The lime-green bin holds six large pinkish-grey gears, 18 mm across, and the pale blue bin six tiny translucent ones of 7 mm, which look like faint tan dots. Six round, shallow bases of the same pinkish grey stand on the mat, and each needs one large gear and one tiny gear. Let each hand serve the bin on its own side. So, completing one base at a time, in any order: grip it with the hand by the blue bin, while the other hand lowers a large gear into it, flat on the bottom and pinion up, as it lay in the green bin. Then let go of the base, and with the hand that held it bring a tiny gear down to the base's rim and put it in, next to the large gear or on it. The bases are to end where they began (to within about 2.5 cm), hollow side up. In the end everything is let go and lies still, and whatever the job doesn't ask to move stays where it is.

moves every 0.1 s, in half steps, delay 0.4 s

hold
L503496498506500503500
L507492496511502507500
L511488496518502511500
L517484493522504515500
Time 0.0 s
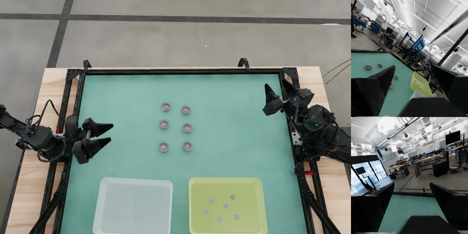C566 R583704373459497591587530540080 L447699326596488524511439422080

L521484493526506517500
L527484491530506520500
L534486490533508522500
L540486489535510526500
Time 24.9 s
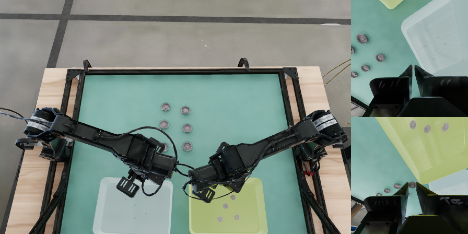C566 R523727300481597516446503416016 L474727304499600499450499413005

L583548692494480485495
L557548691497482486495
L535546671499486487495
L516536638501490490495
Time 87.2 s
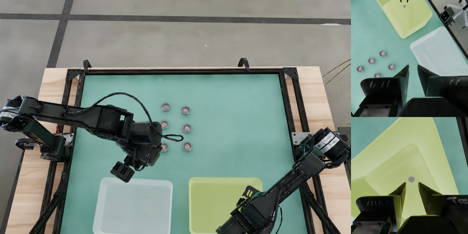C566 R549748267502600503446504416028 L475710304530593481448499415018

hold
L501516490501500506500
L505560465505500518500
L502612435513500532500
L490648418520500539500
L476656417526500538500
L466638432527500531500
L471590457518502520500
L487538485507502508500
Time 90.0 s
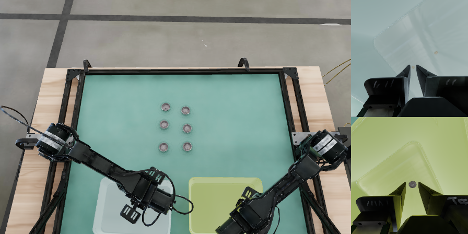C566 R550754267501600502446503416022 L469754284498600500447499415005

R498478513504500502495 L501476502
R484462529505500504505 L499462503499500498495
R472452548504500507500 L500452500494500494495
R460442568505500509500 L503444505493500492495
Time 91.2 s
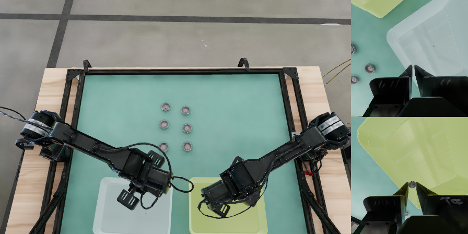C566 R535732293492599509445503416017 L472732296507600496447500415005

R470460553505498509500 L511458560495500491495
R483480528 L505478529
R495492507 L502492508
hold
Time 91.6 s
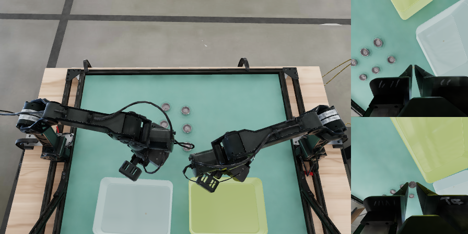C566 R526720309487598512445503417017 L475720314513599491447499415005

hold
hold
hold
L507512517
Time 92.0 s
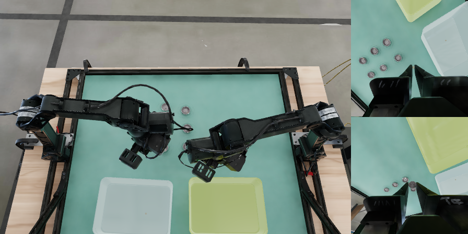C566 R524718312485598513446503416017 L476717317515598490447499415005

L526544559
L542580612
L541608649
L524616661
L505604642
L494568595
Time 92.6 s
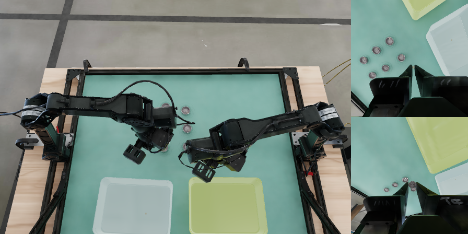C566 R524718312485598513446503416017 L481725328515598489448499415005

L496528537
L500506504
hold
hold
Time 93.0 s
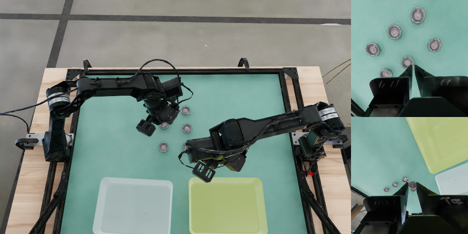C566 R524718312485598513446503416017 L482745356515598489447498415005

hold
hold
L505508497
L512514493
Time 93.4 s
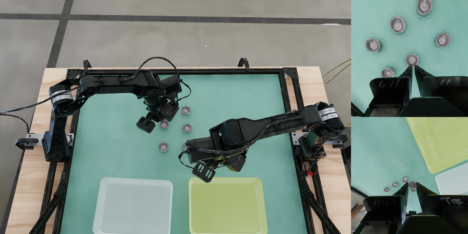C566 R524718312485598513446503416017 L482746356515598488447498415005

L516520491
L514520492
L510520497
L507520496
L503512498500500500514
L500506500500500500505
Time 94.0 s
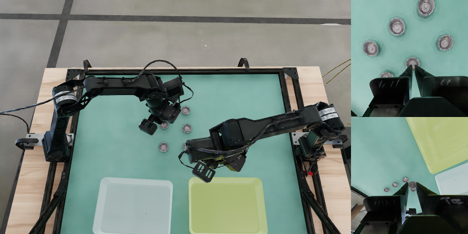C566 R524718312485598513446503416017 L485750355515598488447498415005

L500498500
L500498500
L500484500
L500474500
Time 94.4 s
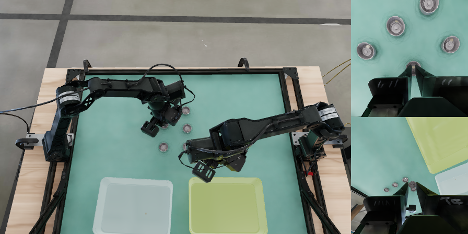C566 R524718312485598513446503416017 L486752354514598488447498415013

L500472516493500488540
L499472531486500476540
L497476539481500470531
L499474535480502468512
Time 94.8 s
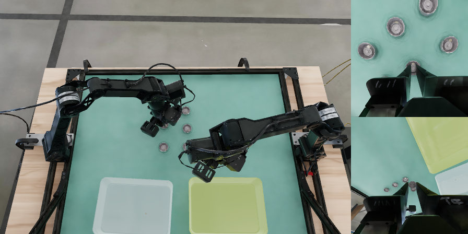C566 R524718312485598513446503416017 L485750354514598488447498415010

L498476533480502468500
L498474533480500468500
L498474533480500468500
L498474533480500468500
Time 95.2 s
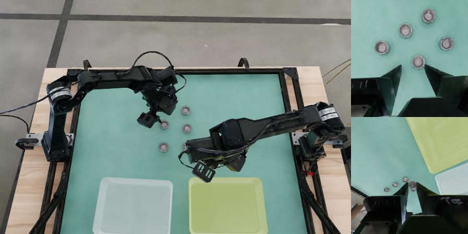C566 R524718312485598513446503416017 L485745361532592477447497415053

L498474533480500465500
L496476534479500466500
L496476537481500470500
L496474537482500471500
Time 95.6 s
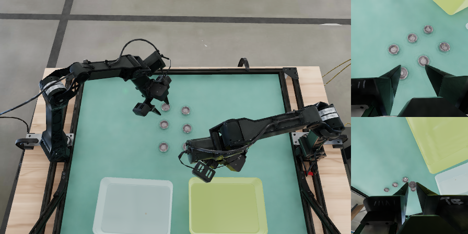C566 R524718312485598513446503416017 L485740368552578465447497415053

L498484522490500483500
L499494507497502495500
hold
hold
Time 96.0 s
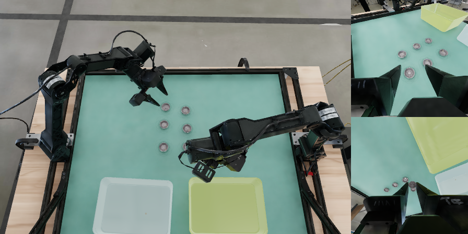C566 R524718312485598513446503416017 L484735376568559456448497415053

hold
hold
hold
hold
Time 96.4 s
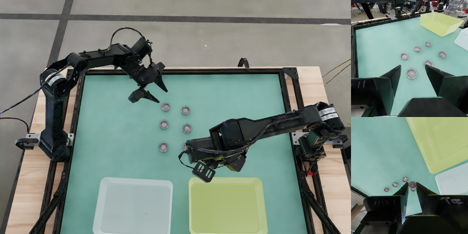C566 R524718312485598513446503416017 L484734376569557454447496415053

L506524499
L514576497
L519616489
L514602488
L505548493
L502508499
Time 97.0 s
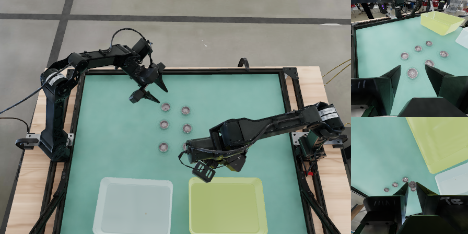C566 R524718312485598513446503416017 L486740376569557455447497415053

hold
hold
hold
hold
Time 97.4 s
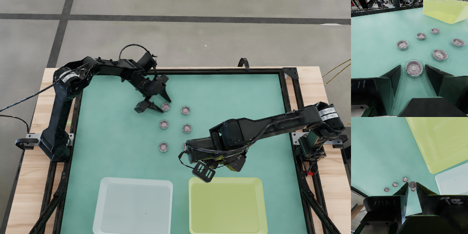C566 R524718312485598513446503416017 L487754374568557455447496415053

R485504511
R447518541500500504500
R405536588501502506500
R377554636503500510500
R374568675504500511500
R390578700507498512500
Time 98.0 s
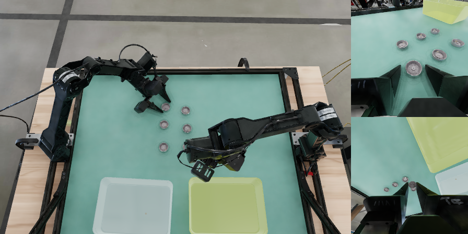C566 R520719315484598513446503416017 L487754374568557455447496415053

R422578703510498510500
R452566674509500508500
R475544611505500504500
R491518544
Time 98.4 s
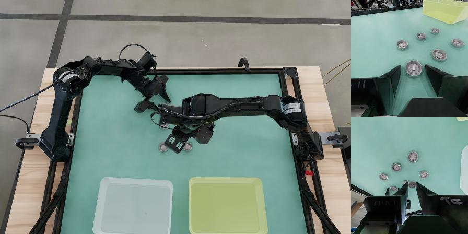C566 R497733348478596515445501416017 L487754374568557455447496415053

R497504506
hold
hold
hold
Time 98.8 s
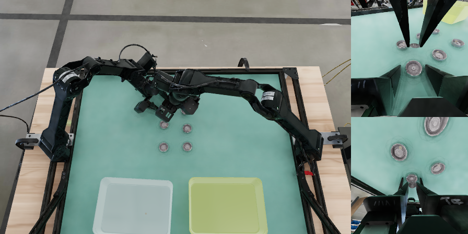C566 R491743373474595519445502416017 L487754374568557455447496415053

hold
hold
R500504500 L500500500500500500471
R498504501 L500502500500498500471
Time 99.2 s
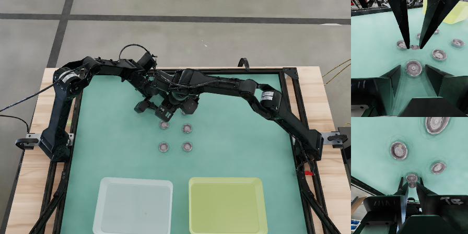C566 R490743372474595519446502416017 L487754374568557455447496415053

R493512504 L500500500500500500482
R489518509 L500500500500500500490
R487520510 L500500500500500500490
R487522510 L500502500500500500490
R488522507
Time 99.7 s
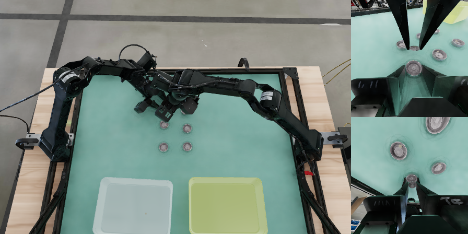C566 R490744373474595519446502416017 L487753374569557455447497415035

R490524506
R494524506
R497522502
R498516501500500500514
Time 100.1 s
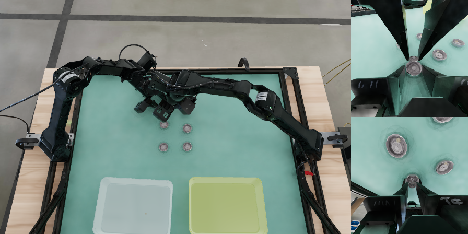C566 R488749375474595519445502416017 L487753374569557455447497415035

R498506501
R500498500500500500496
R502496499
R502486499
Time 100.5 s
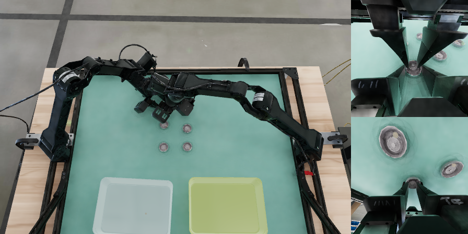C566 R487752375474595519446501416020 L487754374569557455447497415035

R503478498
R509476495500500500512 L499498498500500500514
R514478492501500502512 L499498498500500500513
R523478484500500500508 L498486497502500503510
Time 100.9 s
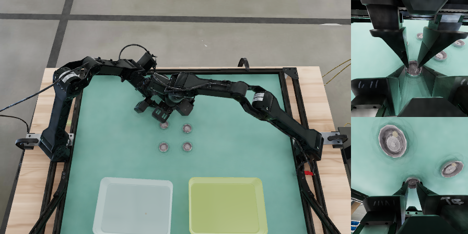C566 R487752375474595519446502416017 L487754374569557455447497415035

R529470482 L500474491504500507500
R548460471499500498500 L496460468510500513500
R563452462498500497500 L491454448512500516500
R576446455498500497540 L488446422513500518471
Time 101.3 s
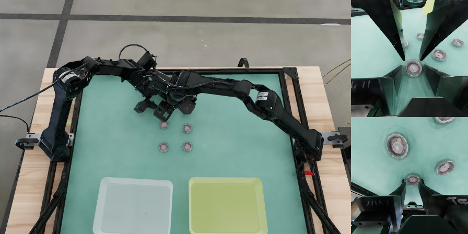C566 R490747374474595519446501416028 L487753374568558455447497415047

R581436452499500498540 L486440409511500519471
R586438449500500496539 L483438401511500519481
R586436449498500497520 L483436401513500518500
R586436449498500497508 L483436401514500520500
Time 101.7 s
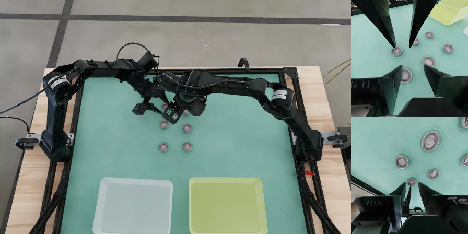C566 R501737367475595517446501416041 L486743365562568460447498415036

R588436448 L483438401511500519500
R587436451499500498500 L484436403513500518500
R587436451498500497500 L484436403513498518500
R583438451 L485438408513498518500
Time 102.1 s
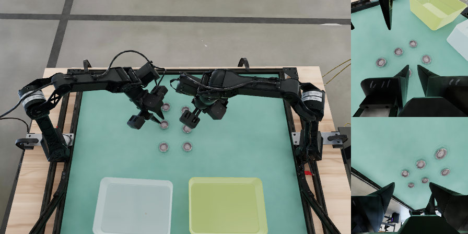C566 R518723357477596517446502416079 L483730345551579466447498415018

R581442452498500497500 L487442411511500519500
R566452463 L486452427511500519500
R554460469498500497500 L489460440513500518500
R528478484 L494480469509500511500
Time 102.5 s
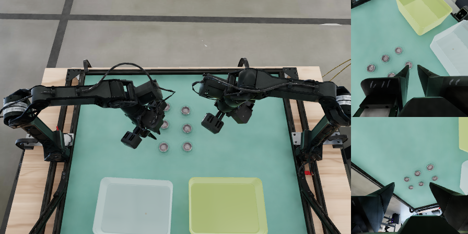C566 R534709346479596516446502416079 L480718325540587473447498415018

R510492497 L498494492
hold
hold
hold
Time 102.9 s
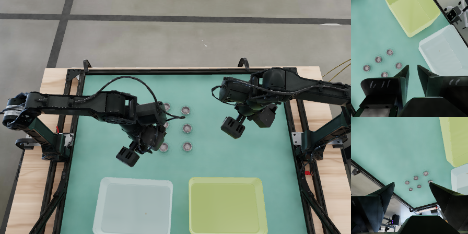C566 R545701340481597515446502416079 L478710313530593480447499415018

hold
L502510487500500504500
L509536456501500513500
L511568413504500523500
L506598380511500531500
L492616360516500532500
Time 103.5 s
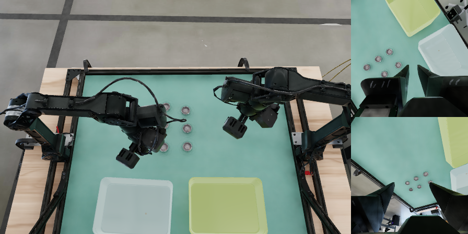C566 R545701340481597515446502416079 L478710313529594480447499415018

L476622355521500529500
L460616369523500524500
L456594398521502516500
L468560440514500508500
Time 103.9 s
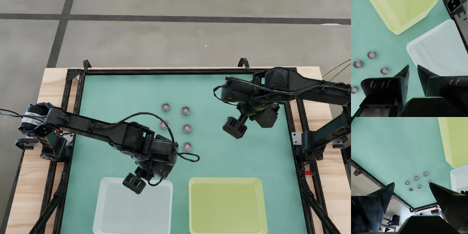C566 R545701340480597515446502416079 L479728291510599487447494415018

L489524476506500503500
L500504496
hold
hold
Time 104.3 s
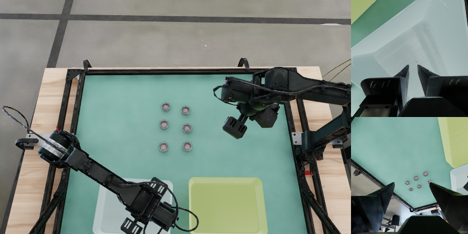C566 R545701340480597515446502416079 L470748270497600501447499415018

hold
L498510501502500499495
L496520500500500500495
L495526503
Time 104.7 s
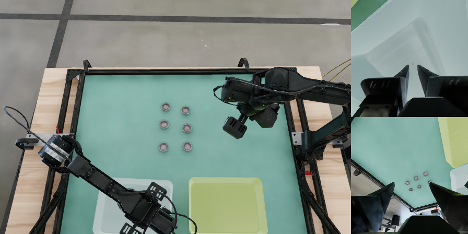C566 R545701340480597515446502416079 L471748270497600501447500415018

L496524500
L498520501
L500516500
L500512500
L500512500
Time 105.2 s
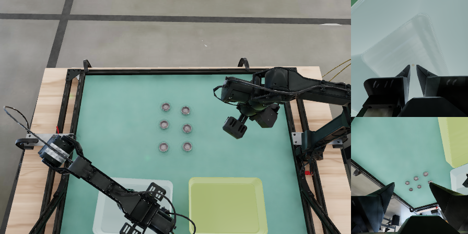C566 R545701340480597515446502416079 L470752270497600502447500415013

L498510501500500500486
L498508501500500500486
L498506501503500501495
L498502504503500501495
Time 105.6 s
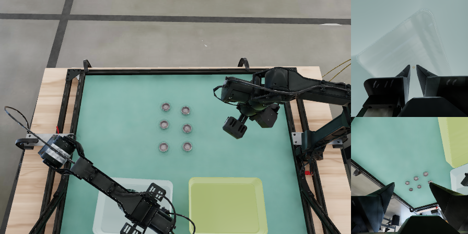C566 R545701340480597515446502416079 L470754270498600502447500415013

L499490503501500502495
L500480504
L503462517498500497495
L504452528495500491495
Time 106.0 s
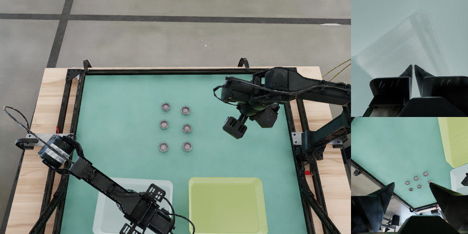C566 R545701340480597515446502416079 L470754270498600501447500415005

L509442557494500490495
L512440583494500490495
L513436596494500490495
L514438598492500491495
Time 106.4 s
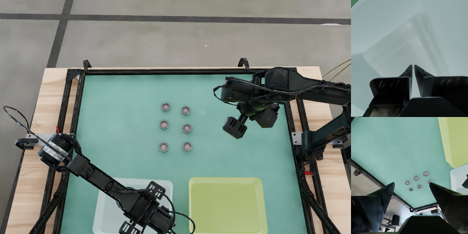C566 R545701340480597515446502416079 L470748273500600500447500415005

L512438594492500491495
L512442590492500491495
L508452571494500490495
L508460560494500490495
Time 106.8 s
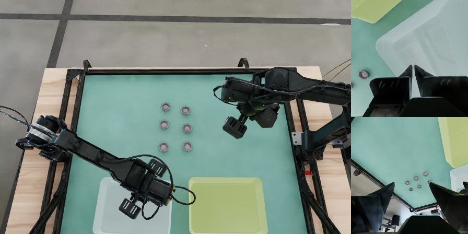C566 R545701340480597515446502416079 L473735291507600495447500415005

L503480530497500495495
L500494509
hold
hold
